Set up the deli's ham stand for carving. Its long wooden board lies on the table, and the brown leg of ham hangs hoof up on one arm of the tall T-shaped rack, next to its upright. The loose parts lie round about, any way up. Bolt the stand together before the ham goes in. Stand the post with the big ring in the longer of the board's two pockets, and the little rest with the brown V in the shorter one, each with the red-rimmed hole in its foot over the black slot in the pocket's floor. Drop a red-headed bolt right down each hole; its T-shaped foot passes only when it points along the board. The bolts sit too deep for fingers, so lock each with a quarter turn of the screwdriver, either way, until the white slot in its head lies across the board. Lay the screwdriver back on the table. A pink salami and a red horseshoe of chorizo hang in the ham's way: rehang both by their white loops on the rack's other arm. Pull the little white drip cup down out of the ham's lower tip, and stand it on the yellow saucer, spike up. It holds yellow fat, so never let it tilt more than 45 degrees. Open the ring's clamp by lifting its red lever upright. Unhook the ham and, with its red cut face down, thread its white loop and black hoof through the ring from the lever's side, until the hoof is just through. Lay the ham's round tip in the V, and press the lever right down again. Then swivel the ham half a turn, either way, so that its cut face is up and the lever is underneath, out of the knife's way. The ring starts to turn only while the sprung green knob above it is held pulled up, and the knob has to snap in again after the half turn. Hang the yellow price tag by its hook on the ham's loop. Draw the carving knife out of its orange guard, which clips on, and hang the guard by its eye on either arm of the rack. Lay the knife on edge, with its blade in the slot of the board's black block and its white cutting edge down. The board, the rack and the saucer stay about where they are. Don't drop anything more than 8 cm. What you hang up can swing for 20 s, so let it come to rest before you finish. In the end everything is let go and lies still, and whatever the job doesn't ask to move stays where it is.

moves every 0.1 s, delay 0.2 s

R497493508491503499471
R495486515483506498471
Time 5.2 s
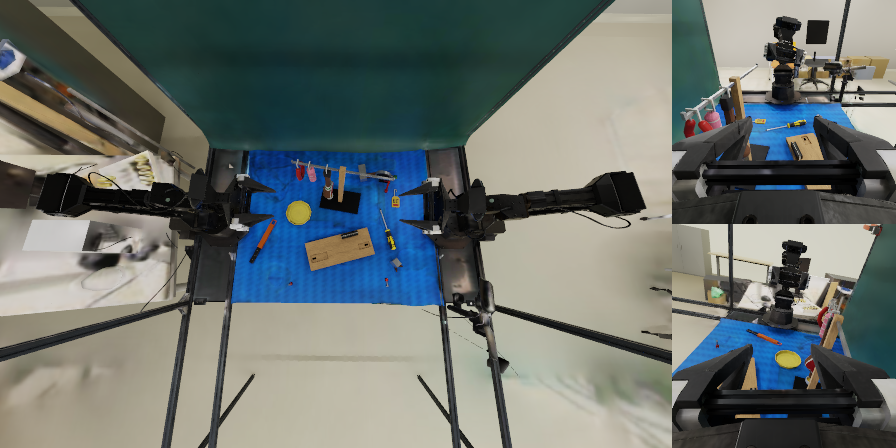C579 R545627286400499497497481598063 L459625288600499498498500400062

R492478525474510498483
R490473530469512498500
R489476533466513497500
R489479533466513496500
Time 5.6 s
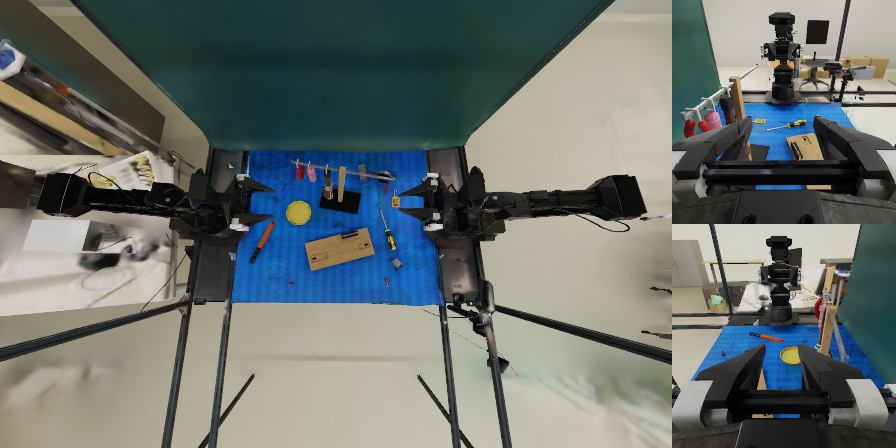C579 R543623291400504505506509599034 L459625288600499498498500400062

R489484532466514496500
R489487532467514496500
R489492531467515496500
R489495531467516496500
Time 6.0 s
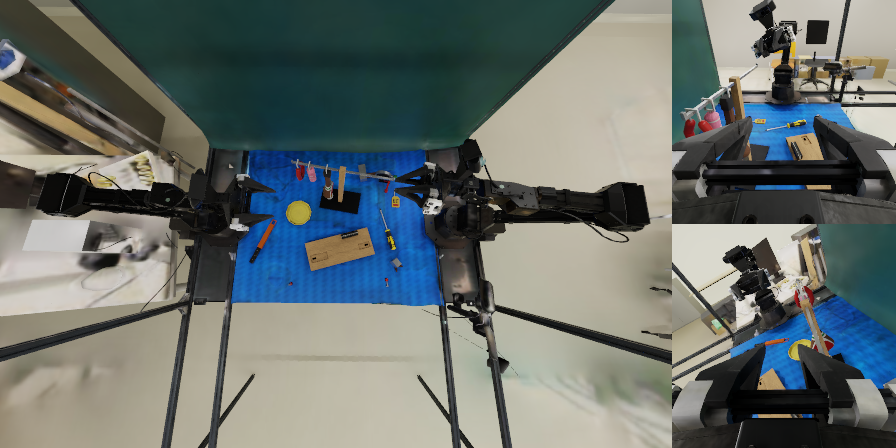C579 R540619302403517518524549584034 L459625288600499498498500400062

R489499531469517495500
R490502531471517495500
R490507531472518494500
R491511531472519494500
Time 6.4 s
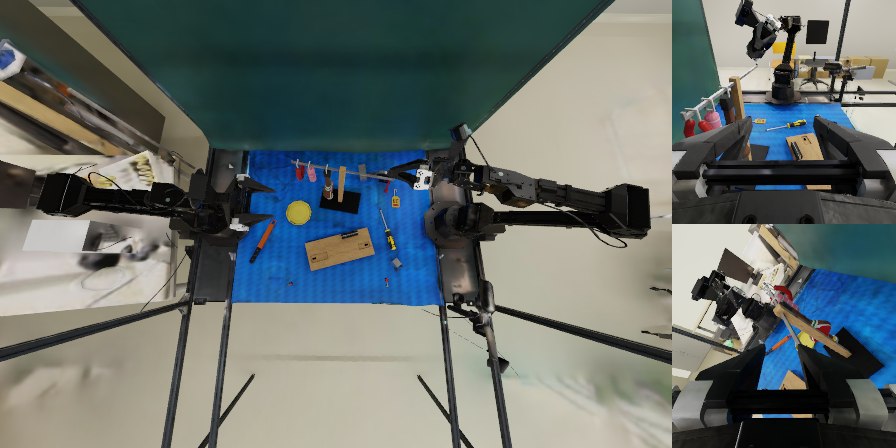C579 R536621311410534526543576549034 L459625288600499498498500400062

R491514530473519493500
R492516530474520493500
R493520530474521493500
R493522529475522493500
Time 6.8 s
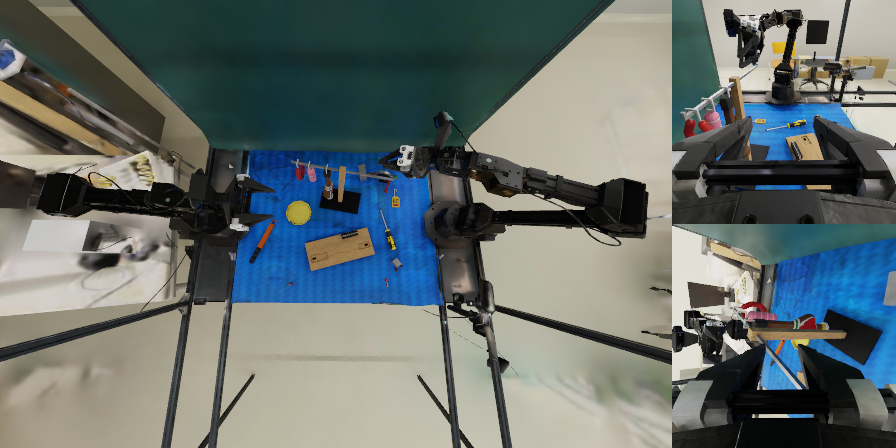C579 R533629321421554531558581506034 L459626288600499498498500400062

R495526529476523492500
R496528527476523491500
R498531526478524490500
R499533525478525490500
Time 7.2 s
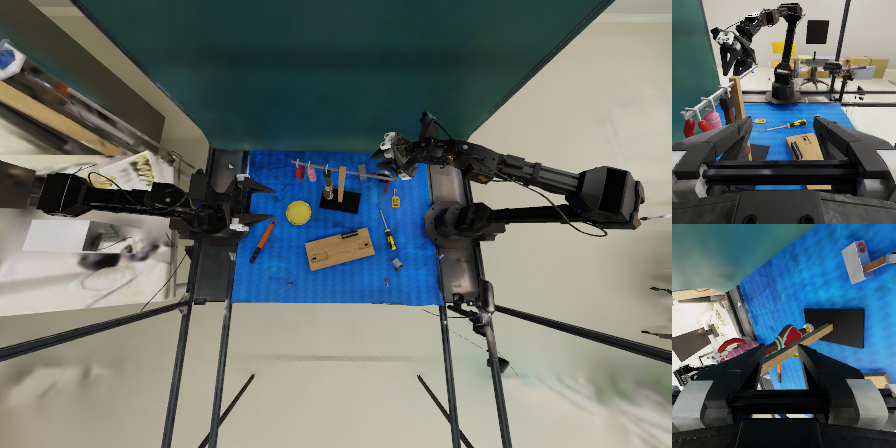C579 R530642330438573529563568463034 L459626288600499498498500400062

R502536522479525489500
R504538522480526488500
R506542519481526486500
R507542517483526486500
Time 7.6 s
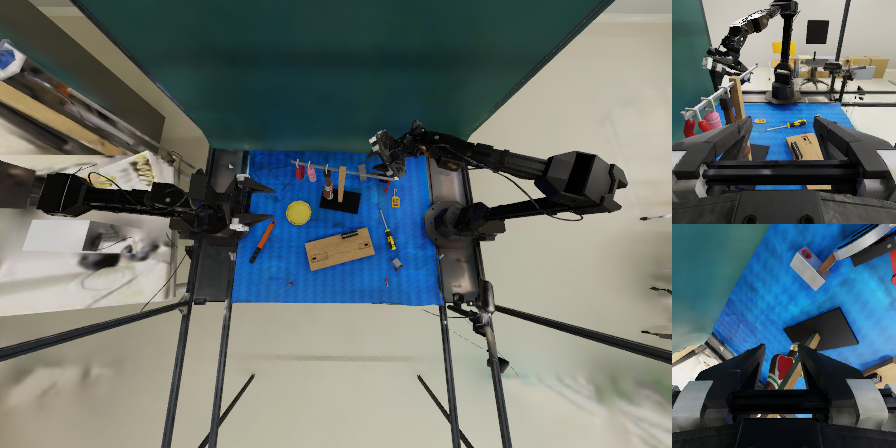C579 R531658336460589522554542427034 L459626288600499498498500400062

R510544514484526485500
R512545513484526484500
R513539511487523485500
R512532508490520487500
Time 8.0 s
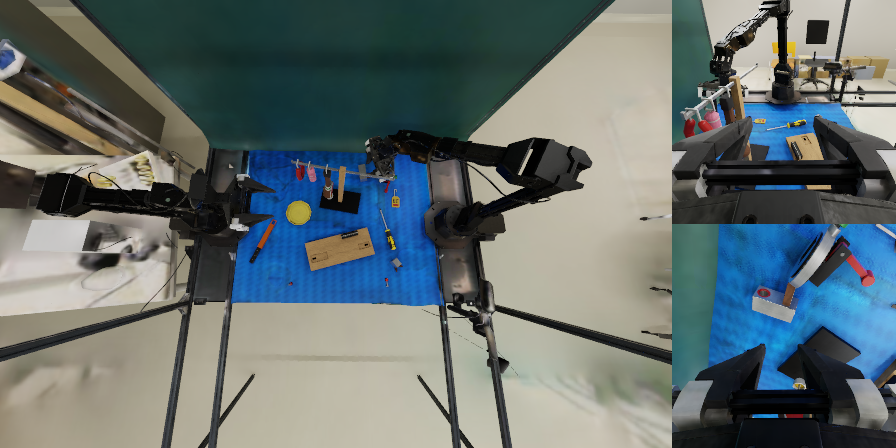C579 R534677340486599509532513406034 L459626288600499498498500400062

R508520506494513491500
R505510505497509494500
R502500505499505498500
R500494505
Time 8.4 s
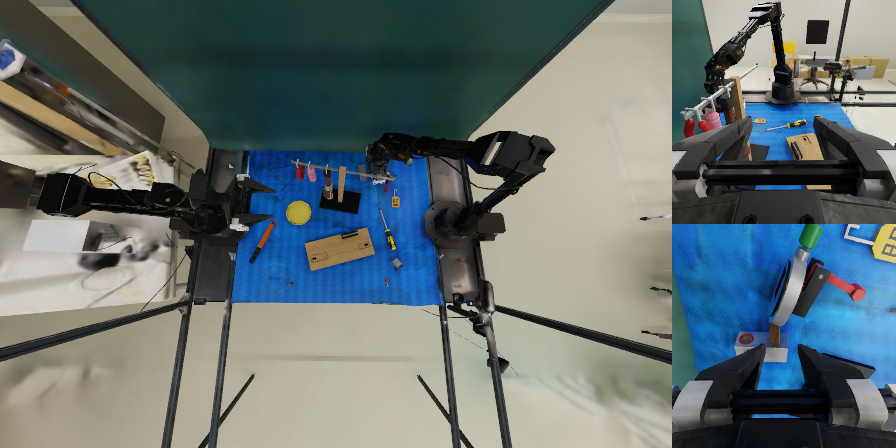C579 R538689341501600500514499401034 L459626288600499498498500400062

R499491506
R499490505
R499491505
R499490505
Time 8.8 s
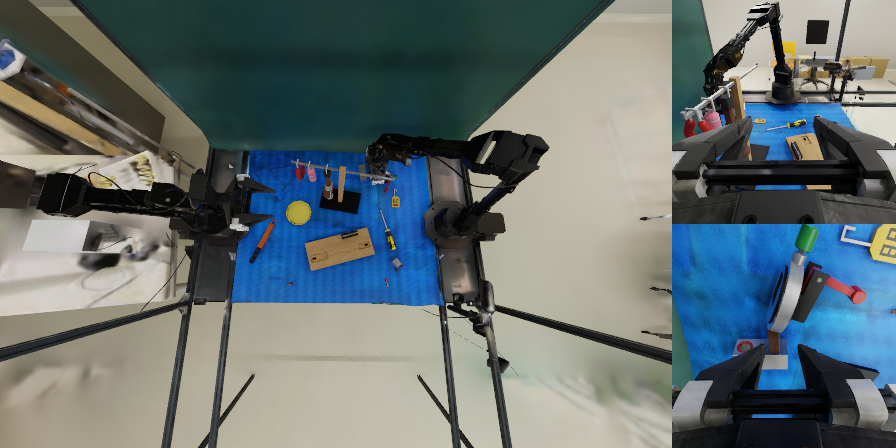C579 R538690342503600499513498401034 L459626288600499498498500400062

R499491505
R499492503
R499494502
R499497501
hold
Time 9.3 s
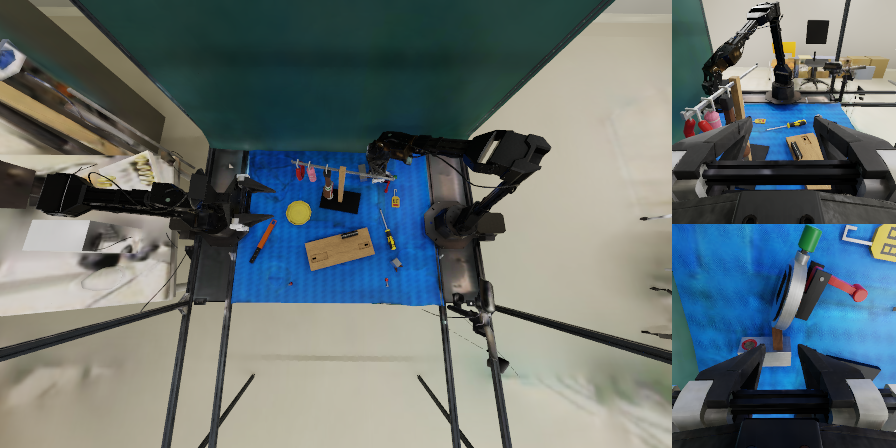C579 R538688343501600499512499401034 L459626288600499498498500400062

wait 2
R500508502
R499514503501500501500
R500517502
R503520500500500500492
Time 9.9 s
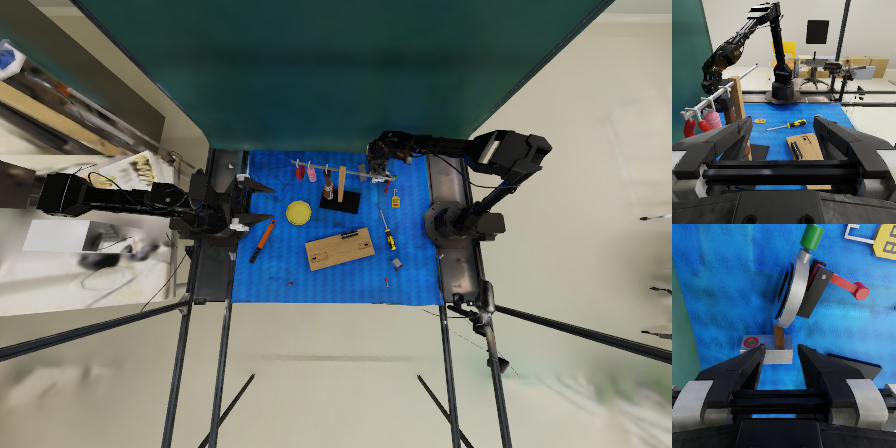C579 R537688344499600501512501401034 L459626288600499498498500400062

R506521497499500498492
R506520497498500498495
R506519496498500498500
R506519495498499498500
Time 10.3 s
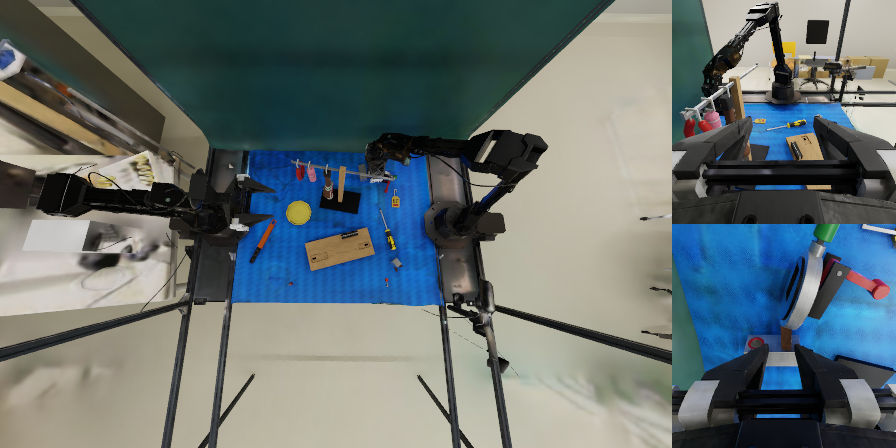C579 R536692345498600503512503401027 L459626288600499498498500400062

R506517495498499497500
R506516495498499497500
R506516495498499497500
R506513495
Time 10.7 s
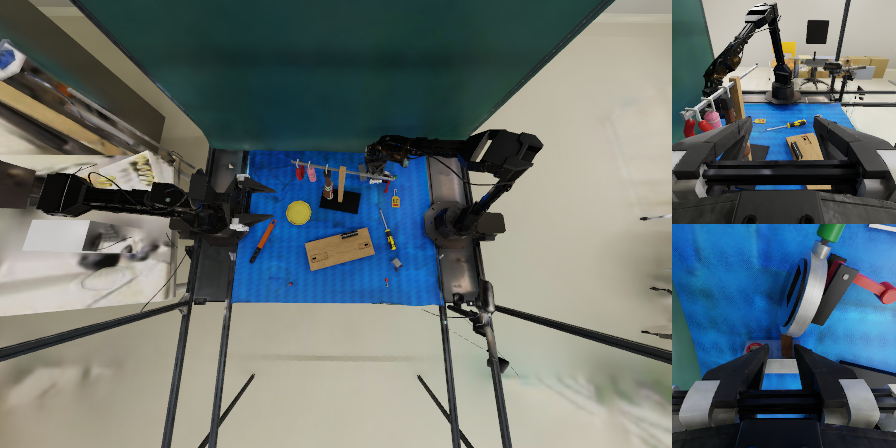C579 R536694345498600502511503401026 L459626288600499498498500400062

R506511494
R506510495
R506510494
R506510494
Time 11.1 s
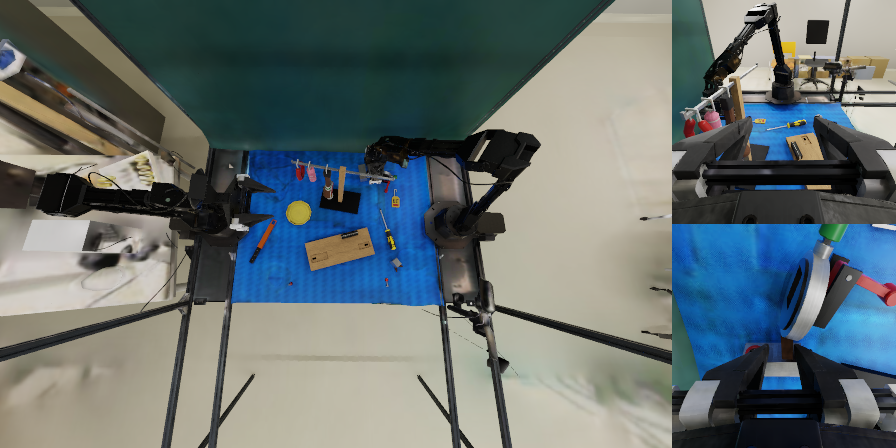C579 R536695345498600502511503401026 L459626288600499498498500400062

R506510494
R504507496
R503505497
R501502499500500500474
R500500499500500500473
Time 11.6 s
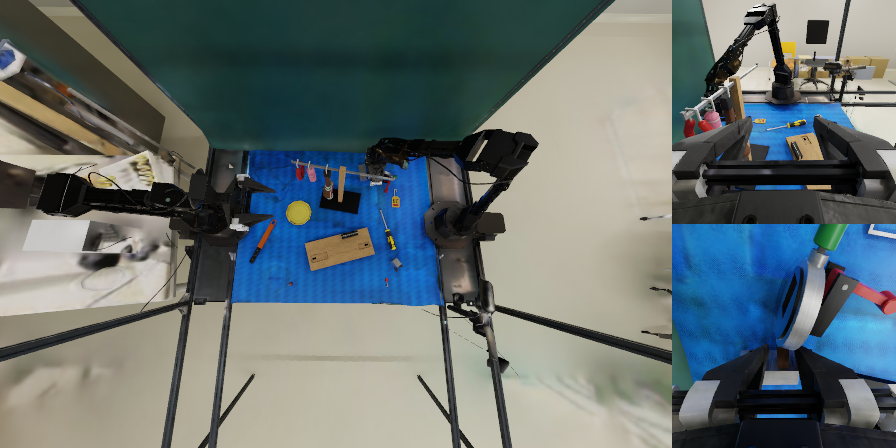C579 R537698344500600501512501401026 L459626288600499498498500400062

R500500500500500500487
R501500500500500500488
R500500500500500500488
R501500500500500500488
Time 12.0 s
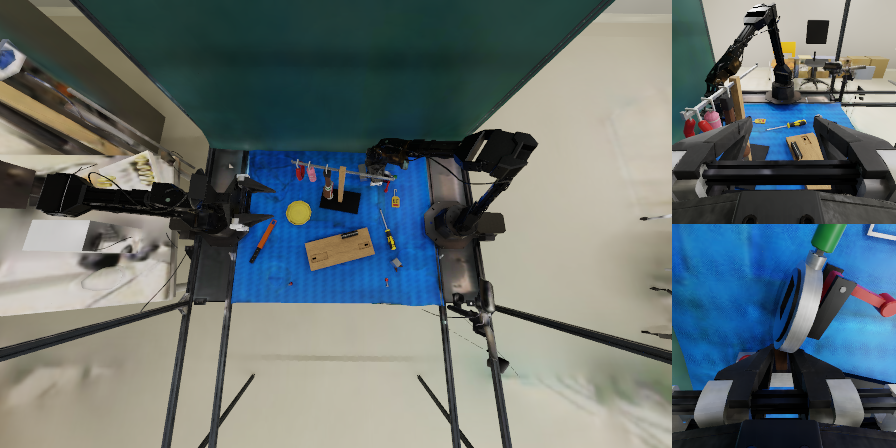C579 R538698344500600501512501401012 L459626288600499498498500400062

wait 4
R499488500
R499476500500499501490
R490453503505492507490
R479435506510486514490
R469426506516481520490
R463424505519477523490
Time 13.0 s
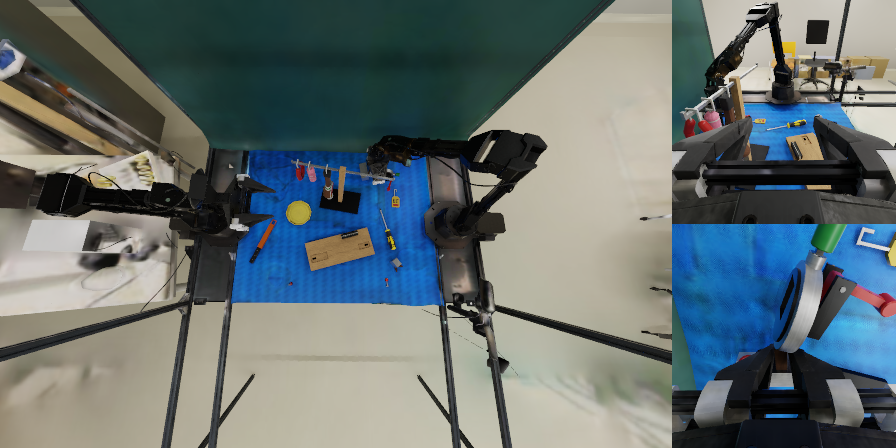C579 R537688344495600504520505402012 L459626288600499498498500400062

R460423501522475524490
R462422499523476523490
R464421495524476522490
R466421492524476521490
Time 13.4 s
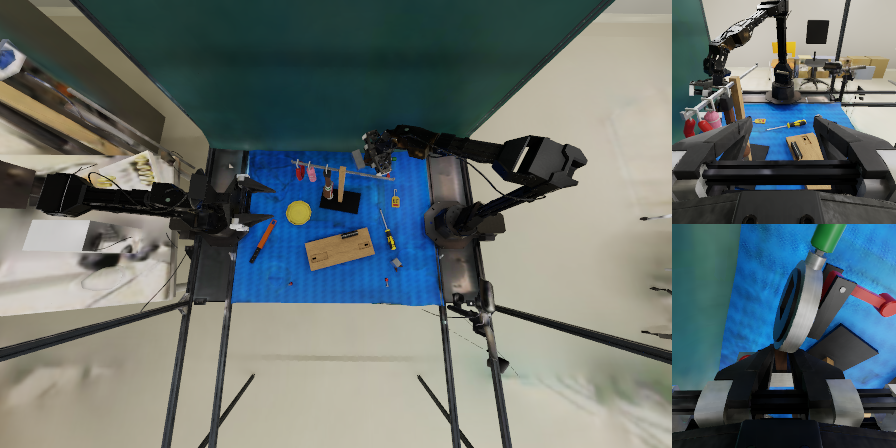C579 R526664345467592521543534416012 L459626288600499498498500400062

R466422488525476521490
R465422486526476521490
R464424482527476520490
R464423478528477519490
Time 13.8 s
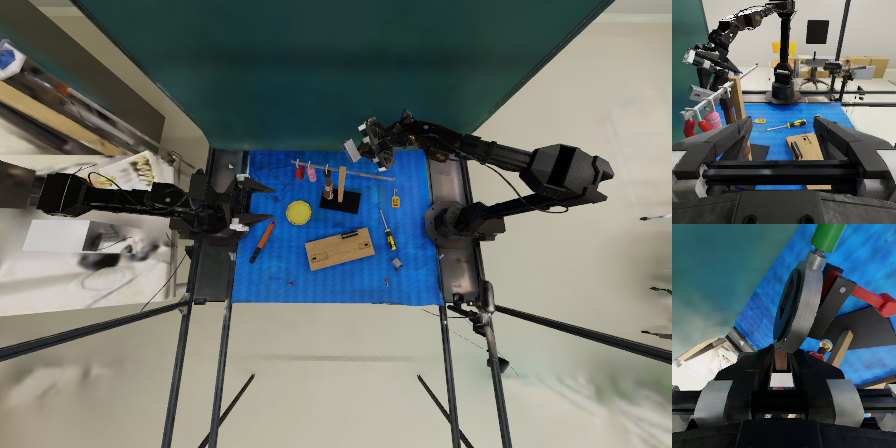C579 R517643341442576530554564445012 L459626288600499498498500400062

R462425471529477519490
R461428465529476519490
R457438455529475518490
R454448448528475516490
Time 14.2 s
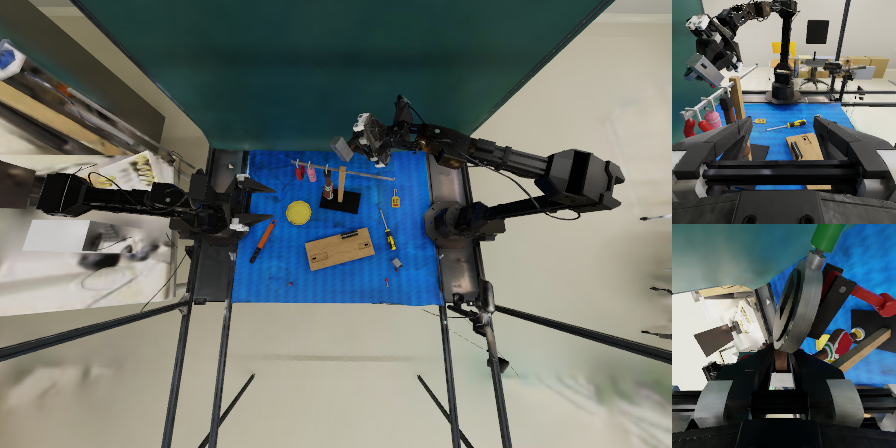C579 R506625331422554530553584486012 L459626288600499498498500400062

R453458439527475514490
R452469436526475513490
R454479434525477512490
R457486435523479511490
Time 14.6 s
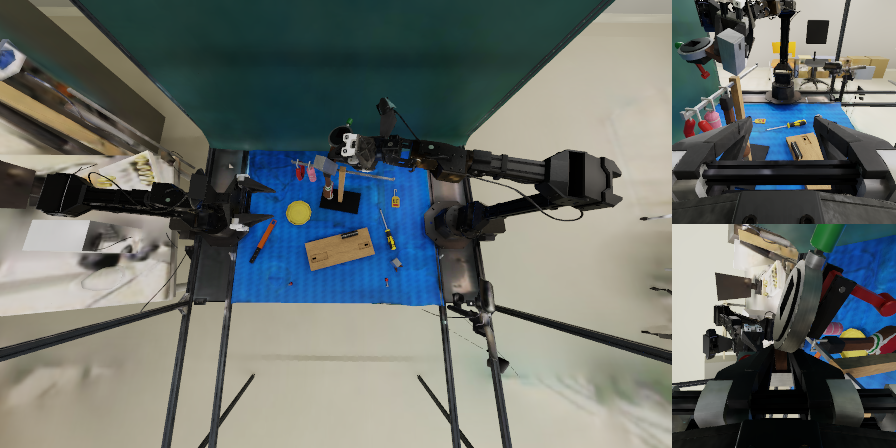C579 R492616312408536517540587530012 L459626288600499498498500400062

R460493434521480511490
R463498433520481510490
R466504433519482510490
R469507434519482510490
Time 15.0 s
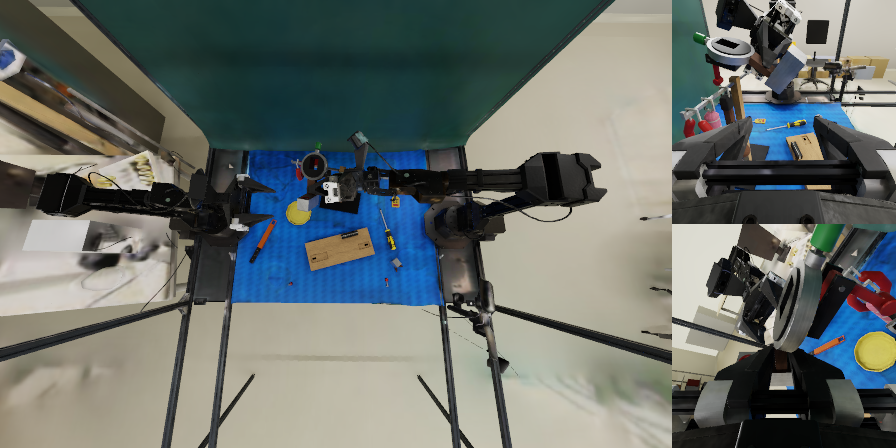C579 R480620289404527502523576560012 L459626288600499498498500400062

R472511434518483510490
R475513433518484510490
R478518436517485510490
R481523438515487510490
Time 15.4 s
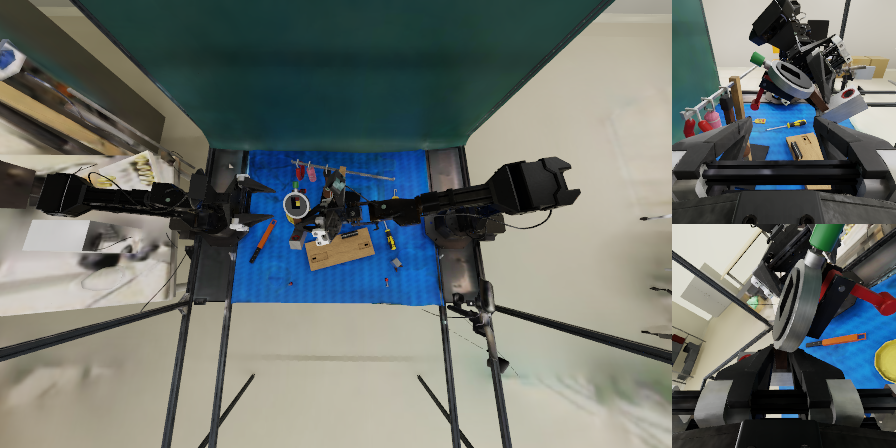C579 R472632267404524488505559580012 L459626288600499498498500400062

R484528443514488509490
R485531445514489509490
R488534448515489509490
R490535451515489510490
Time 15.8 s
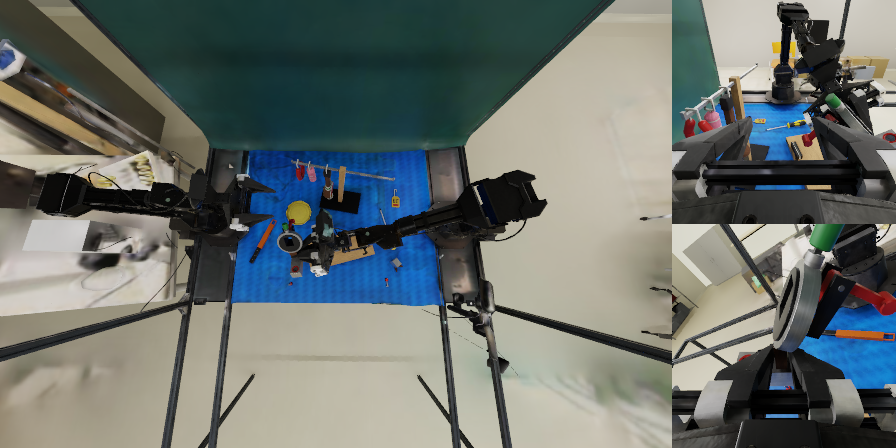C579 R468650248406524477489541591012 L459626288600499498498500400062

R493538456515490510490
R494541459515491510490
R496540464514492510490
R498538468513492510490
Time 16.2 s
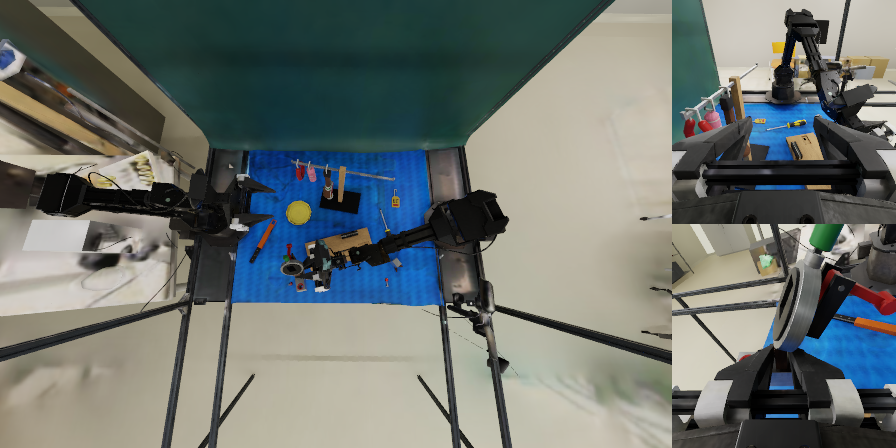C579 R467672234408526470475518595012 L459626288600499498498500400062

R497520478508495509490
R496504484504497507490
R493492489501498507490
R493490490501499507490
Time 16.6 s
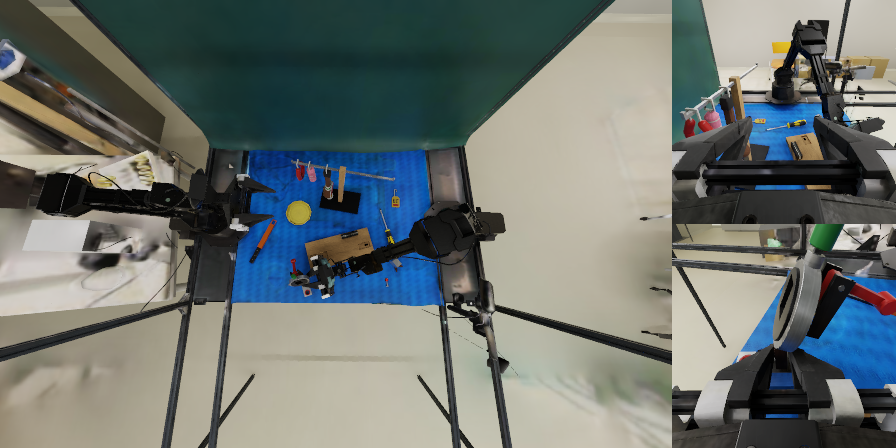C579 R469689228409527467467502594012 L459626288600499498498500400062

R493487491499499506490
R493482491498499506490
R494482491498499505490
R494483492498499505490
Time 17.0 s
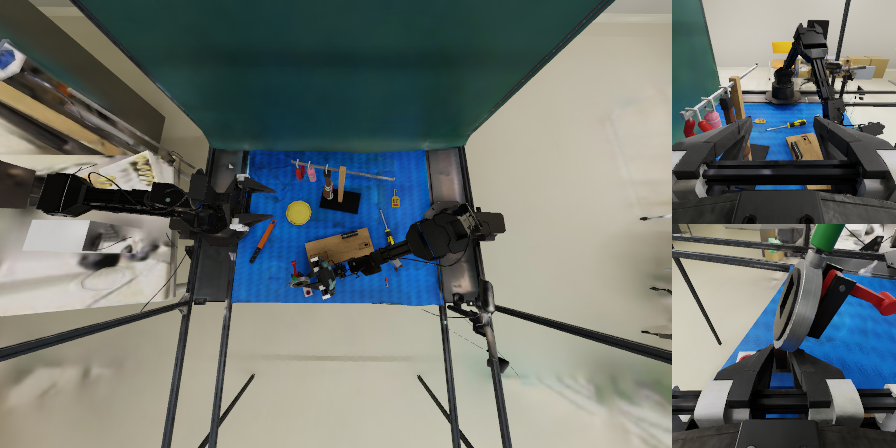C579 R469691227409526467466499594012 L459626288600499498498500400062

R494482493497500505490
R494482492497500505490
R495484493498500504490
R496488495
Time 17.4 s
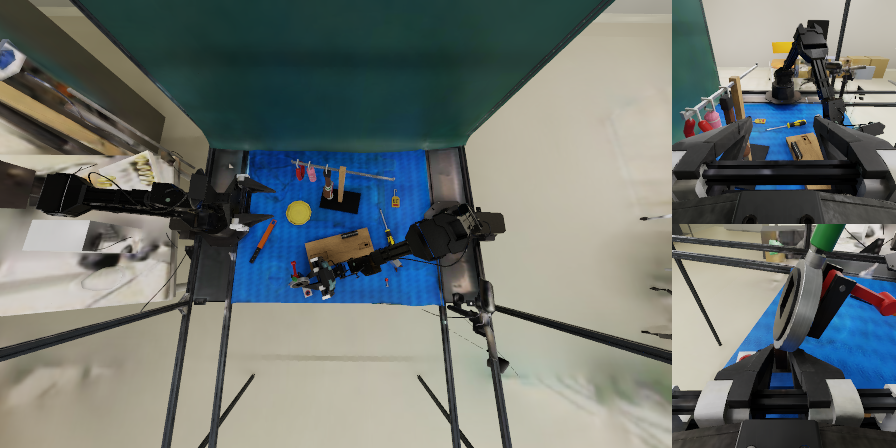C579 R468690226409524467466499594012 L459626288600499498498500400062

R497491498
R498494500
R499495501
R499495500
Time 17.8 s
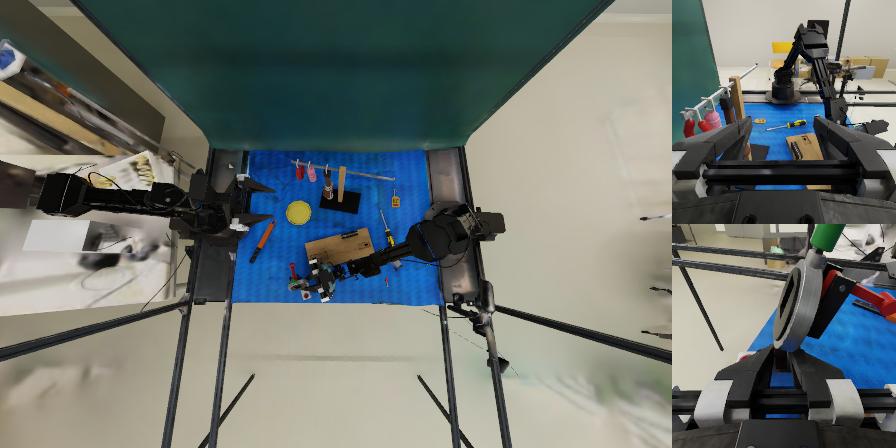C579 R468688225409523466465500594012 L459626288600499498498500400062

R499496501
R499496501
R499496501
R499496501
R499496501
R499496501
R499497501
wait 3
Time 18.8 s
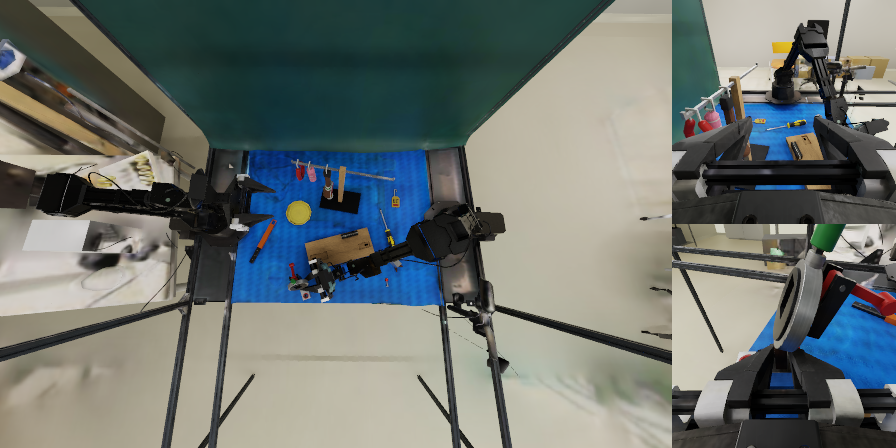C579 R468687225408522466466500594012 L459626288600499498498500400062

hold
R501505500
R501511501500500502490
R501513500
R502518501
R503523501
R503524501
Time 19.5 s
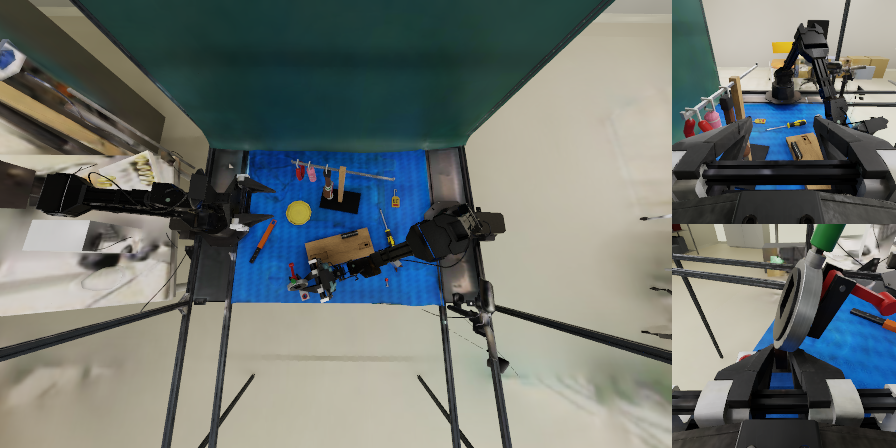C579 R467686225408518466466499594012 L459626288600499498498500400062

R503522501
R503519501
R502517501
R502517500
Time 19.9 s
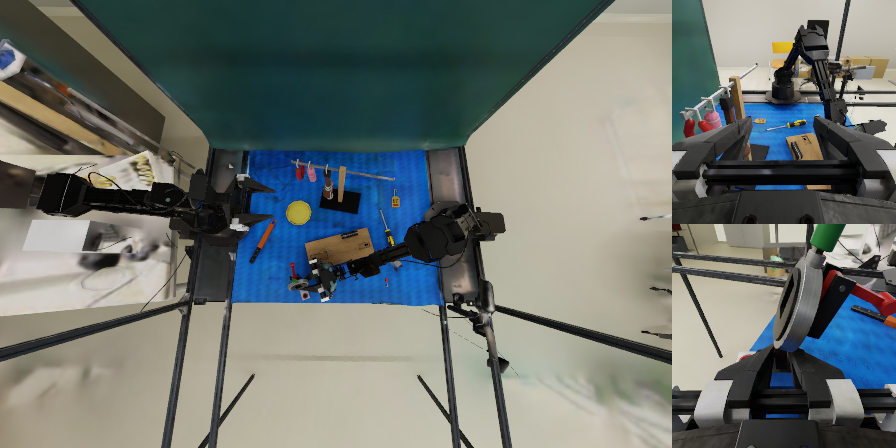C579 R467687225408518466466499594012 L459626288600499498498500400062

R502517501501500497514
R503517501501500497514
R503515501501500498512
R503512501
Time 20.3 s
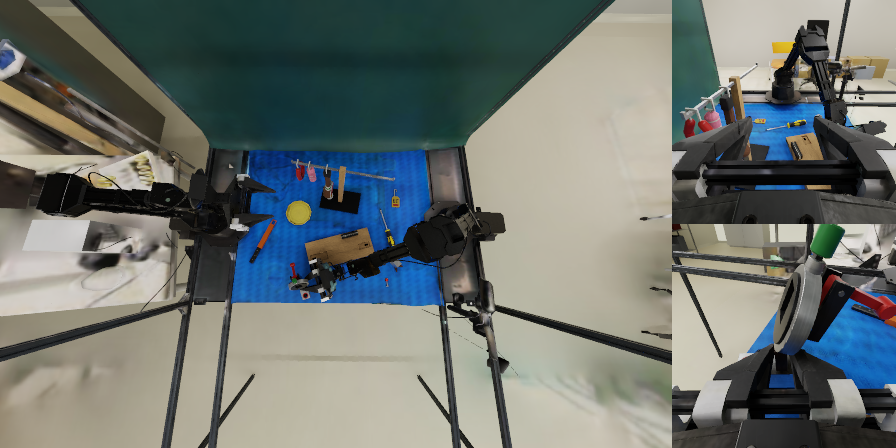C579 R467689225408518466466499594023 L459626288600499498498500400062

R502509500
R502506500
R501504500
R510501503
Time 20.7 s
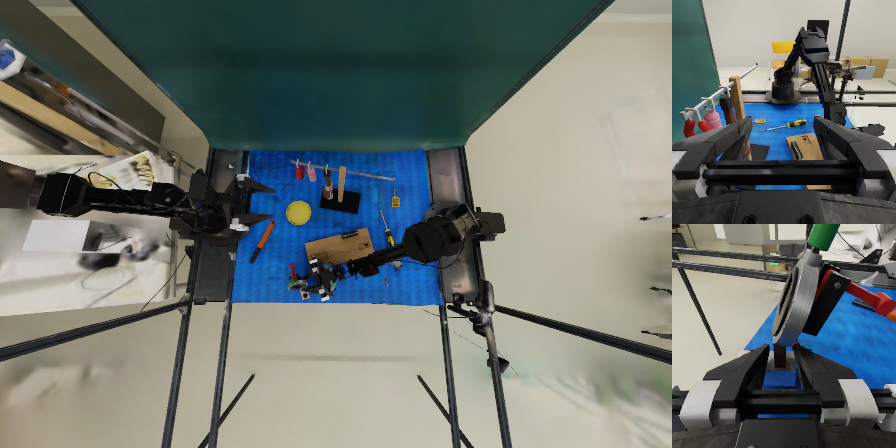C579 R467691225408519467466499594025 L459626288600499498498500400062

R516498505
R519495506
R516491504
R514491503
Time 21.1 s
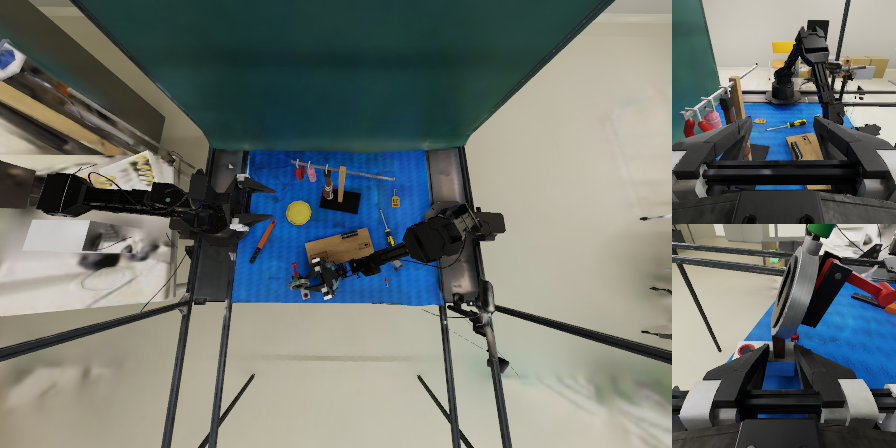C579 R471692227408520467466499594026 L459626288600499498498500400062

R512490502
R511490502
R511490501
R510490501
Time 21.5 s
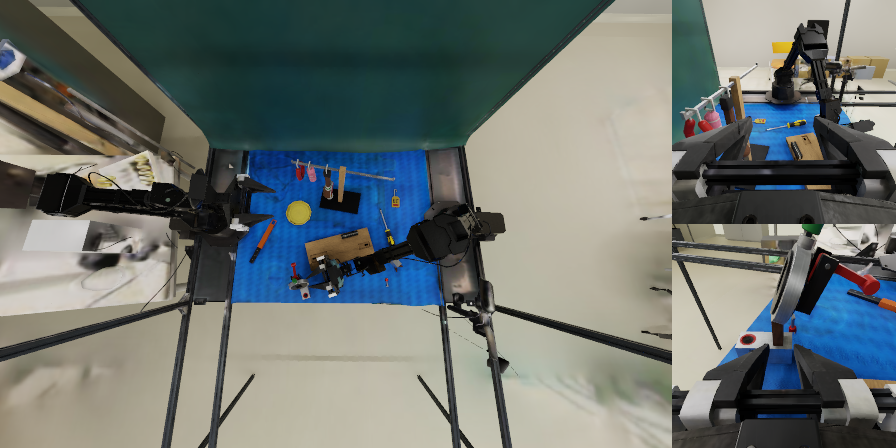C579 R475692229408521467466498594026 L459626288600499498498500400062

R511491500
R508491498
R506493498
R504494497
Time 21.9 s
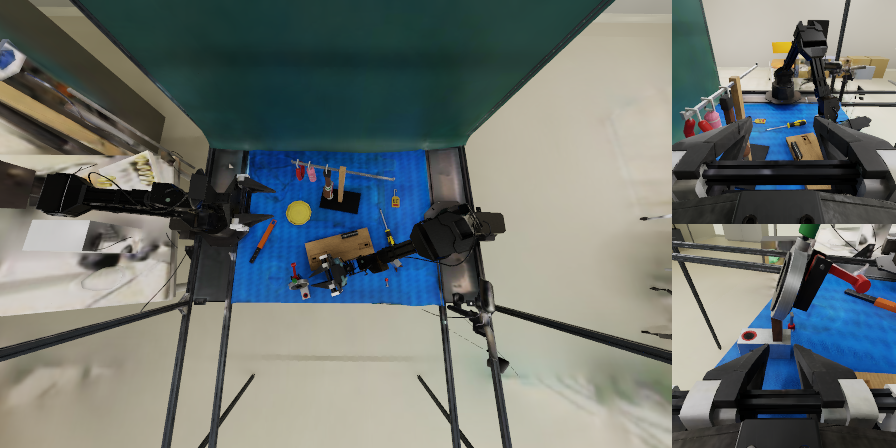C579 R477691230408520467466498594026 L459626288600499498498500400062

R504494497
R504494497
R504494497
R502495497
R501496499
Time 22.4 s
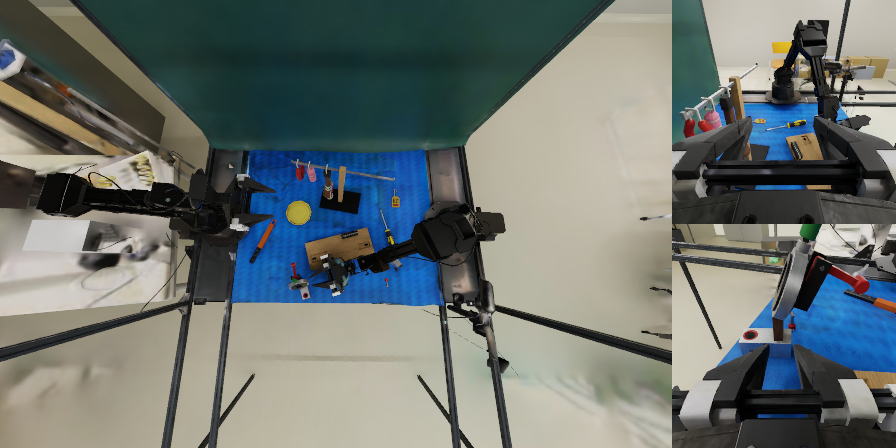C579 R478690229408520467466498594026 L459626288600499498498500400062

hold
hold
hold
hold
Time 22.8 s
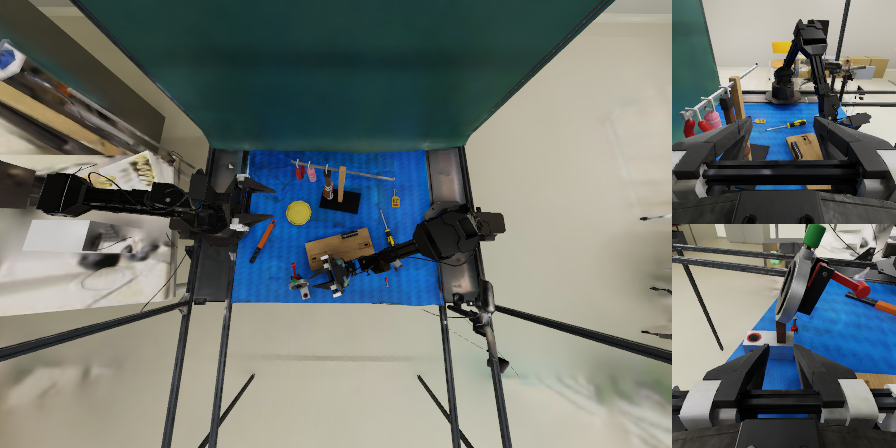C579 R478689229408520466466499594026 L459626288600499498498500400062

R511497505502500493500 L507504494501502506488
R520494510504500487500 L514508488503505512488
R539487517506499479500 L526513475506509521492
R552483523508498473500 L533516466509512528500
R560478527508498473500 L535518458512514531500
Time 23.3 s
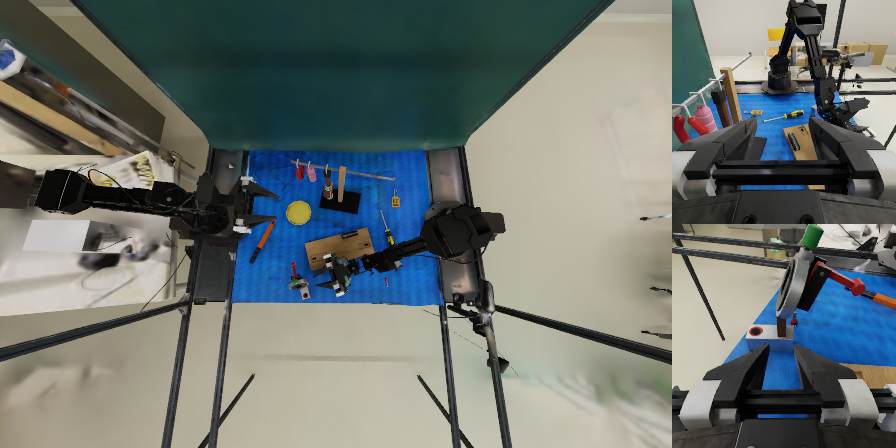C579 R485686231412533467465500594026 L463630284599514493493502400050

R563477530508499475500 L534518455514515531500
R563477530508499478500 L530519454516516530500
R563477529508499480500 L527519454517517528500
R564477528508498482500 L524520453518517527500
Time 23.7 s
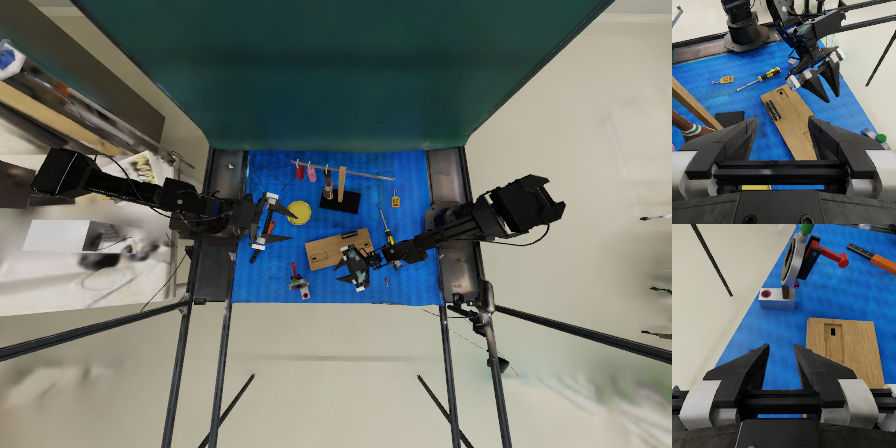C579 R507675239426559468463503593026 L474640268582554481470512405050

R565477524505498483500 L522520451519517526500
R564478523503499484500 L517523451520517526500
R563479523504498485500 L514525451521517525500
R563479522504498487500 L510528452521517524500
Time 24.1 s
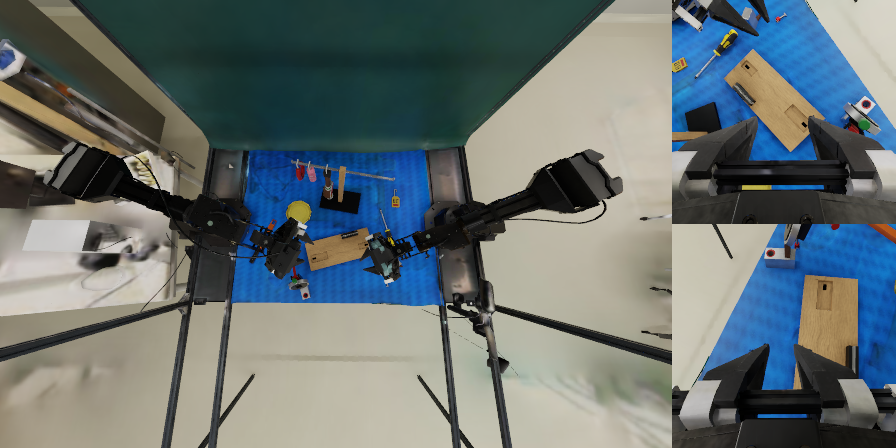C579 R530663248438573471460503592026 L481651251553583483445518418050

R564480522504498488500 L506530453522518523500
R564481521503497489500 L500533455522517523500
R564481520503496490500 L495535456522517522500
R556486516503496491500 L487537459522517523500
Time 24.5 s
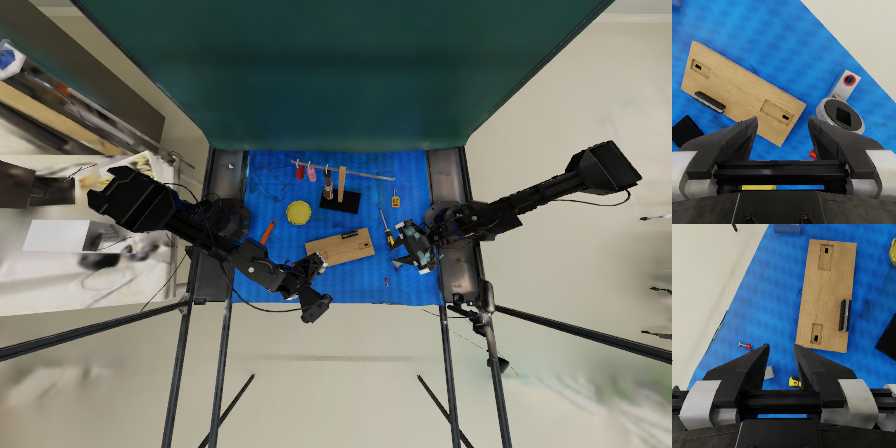C579 R553651256446579471458505591026 L483666234520598501423516439050

R547491513503496492500 L482538461522516523500
R531497507503496493500 L479533468519514521500
R519502504502497494500 L479529474517512518500
R508505501502498495500 L485514483511508511500
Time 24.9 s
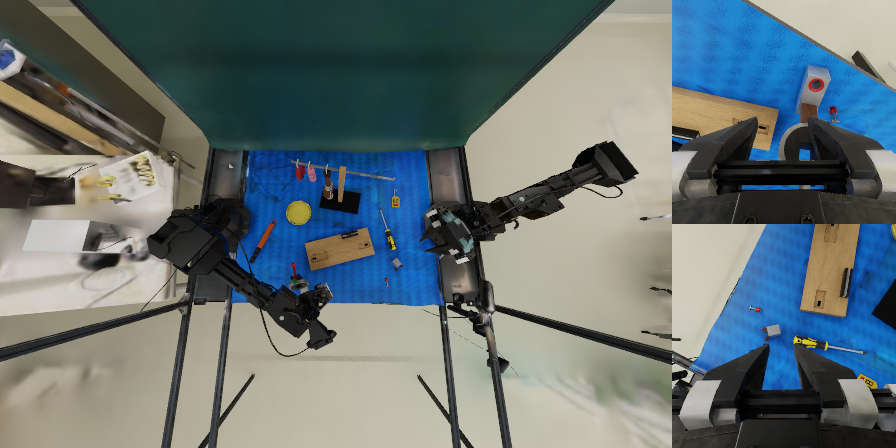C579 R570644262451582470455506589026 L477685220492596527408504460050

R502506500502499495500 L491503490506504506500
R499508499502499495500 L499492496
R498508499502499495500 L503487499
R497508499502499495500 L504485498
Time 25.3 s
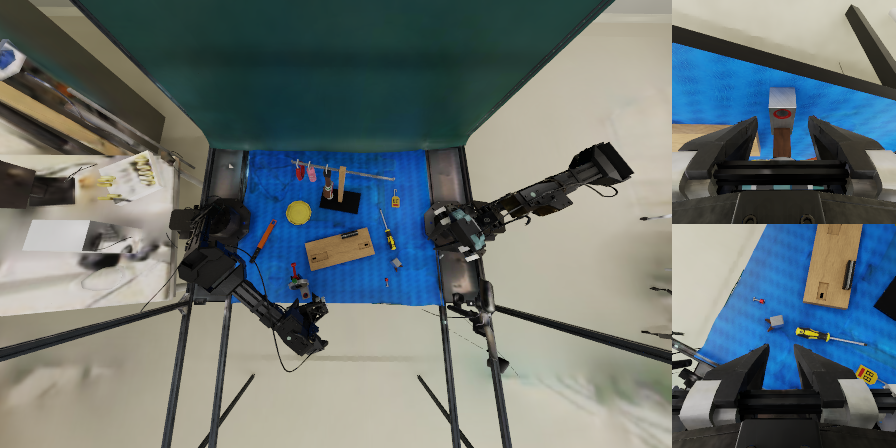C579 R573643262452582469454507588026 L471693216483590540405496468050

R497508499503500495500 L504484498
R497506500502500496500 L504484499
R498502500 L504483500
R498500499 L503484499
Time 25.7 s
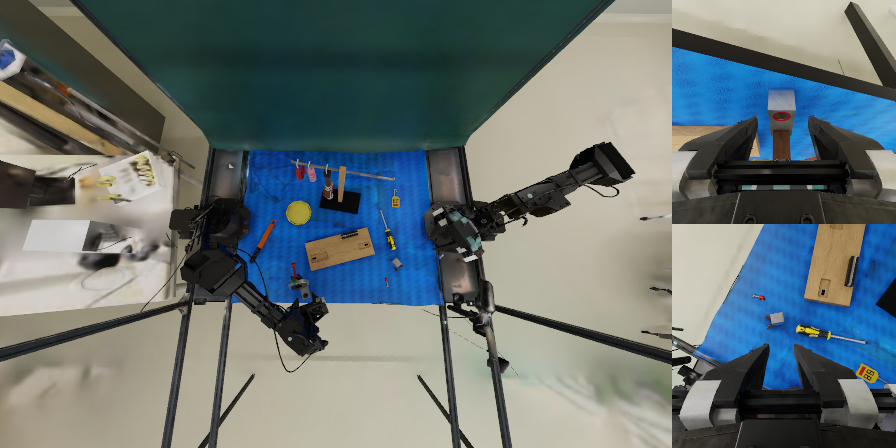C579 R573645262455584470453506588026 L471693216482590540405496468050

R498499500 L503486499
R498498500 L503490499
R499497500 L502494500
R499498499 L501498501
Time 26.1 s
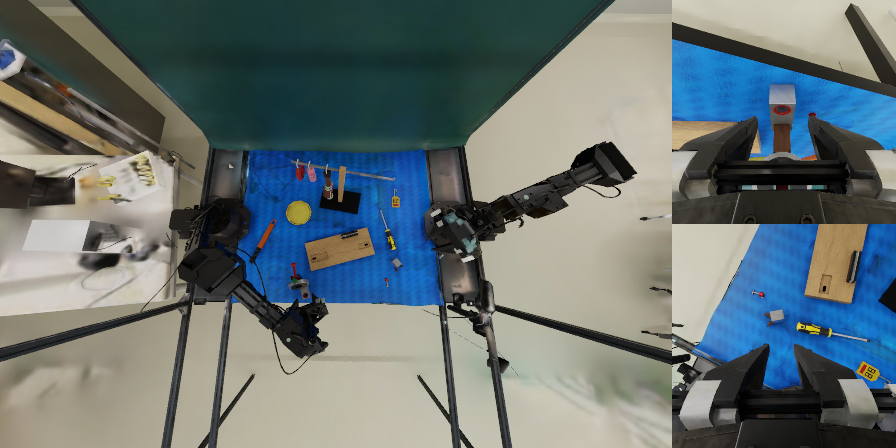C579 R573646262456585470453507588026 L472690216484591539405497468050

hold
hold
hold
hold
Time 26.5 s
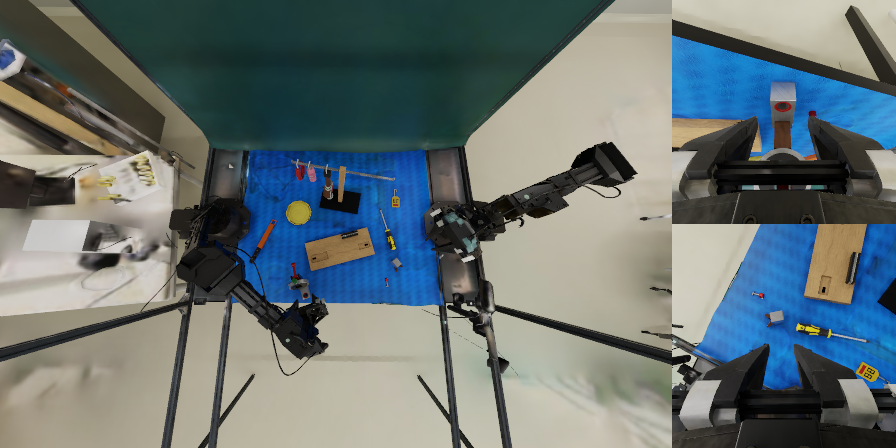C579 R572645262456585470453507588026 L472689216484591538405497468050

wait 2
L498508503501502500500
L497514505501503500500
L496516506501503500500
L495515506501502500494
L495514505500501500494
L495511505
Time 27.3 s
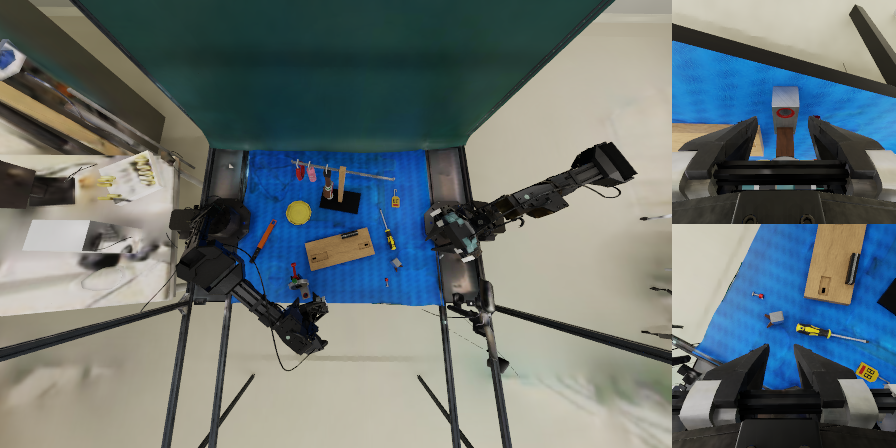C579 R572645262456585470453507588026 L472693217486591539405498470047

L495511505
L496510505
L497509505
L497509505
